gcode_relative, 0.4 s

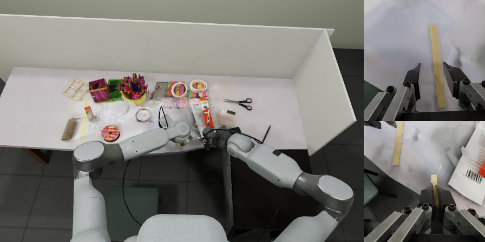R 575 -94 70, 42 41 -81, 70 -71 0, 8. L 603 72 41, 34 17 -92, 67 -73 11, 30. Camera 37 10 1233, 48 0 -88, 4 -100 2

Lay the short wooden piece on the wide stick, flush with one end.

T1 G91 G1 X4.8 Y36.5 Z-5.4 A0.3 B0.1 C-0.1 S0.0
T2 G91 G1 X2.4 Y43.2 Z7.0 A3.9 B-2.2 C-9.1 S32.1
